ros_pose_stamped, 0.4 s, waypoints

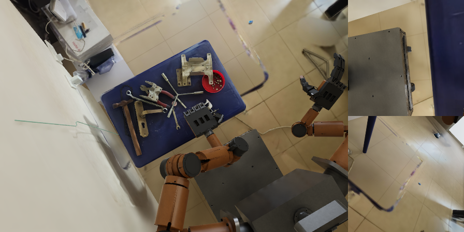R 332 -557 102, 78 -3 -63, 1 100 -4, 150, tips -94 -46 167, -184 -207 115, -160 -231 112, -37 -91 43, -19 -109 34. L 411 54 25, -25 -18 -95, 76 58 -30, 48, tips -93 74 149, -111 134 150, -77 140 148, -37 91 42, -18 109 35. Camera 376 268 1474, 9 -5 -99, -49 -87 0
right_pose: {position: {x: 0.3324, y: -0.5566, z: 0.1021}, orientation: {x: -0.004, y: 0.903, z: -0.018, w: 0.429}}
right_gripper: {position: 0.1500}
right_thumb: {thumb_x: -0.0941, thumb_y: -0.0456, thumb_z: 0.1671}
right_index: {index_x: -0.1843, index_y: -0.2069, index_z: 0.1149}
right_middle: {middle_x: -0.1604, middle_y: -0.2309, middle_z: 0.1115}
right_ring: {ring_x: -0.0375, ring_y: -0.0905, ring_z: 0.0426}
right_little: {little_x: -0.0190, little_y: -0.1092, little_z: 0.0345}
left_pose: {position: {x: 0.4108, y: 0.0538, z: 0.0246}, orientation: {x: -0.440, y: -0.885, z: 0.136, w: 0.073}}
left_gripper: {position: 0.0478}
left_thumb: {thumb_x: -0.0933, thumb_y: 0.0743, thumb_z: 0.1486}
left_index: {index_x: -0.1112, index_y: 0.1341, index_z: 0.1500}
left_middle: {middle_x: -0.0772, middle_y: 0.1399, middle_z: 0.1484}
left_ring: {ring_x: -0.0371, ring_y: 0.0906, ring_z: 0.0424}
left_little: {little_x: -0.0185, little_y: 0.1091, little_z: 0.0349}

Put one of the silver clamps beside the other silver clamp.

right_middle: {middle_x: -0.1601, middle_y: -0.2307, middle_z: 0.1118}
right_ring: {ring_x: -0.0376, ring_y: -0.0906, ring_z: 0.0424}
left_pose: {position: {x: 0.4101, y: 0.0535, z: 0.0382}, orientation: {x: -0.438, y: -0.886, z: 0.135, w: 0.073}}
left_gripper: {position: 0.0727}
left_thumb: {thumb_x: -0.0934, thumb_y: 0.0696, thumb_z: 0.1527}
left_index: {index_x: -0.1184, index_y: 0.1442, index_z: 0.1539}
left_middle: {middle_x: -0.0930, middle_y: 0.1611, middle_z: 0.1502}
left_ring: {ring_x: -0.0373, ring_y: 0.0908, ring_z: 0.0420}
left_little: {little_x: -0.0188, little_y: 0.1093, little_z: 0.0341}
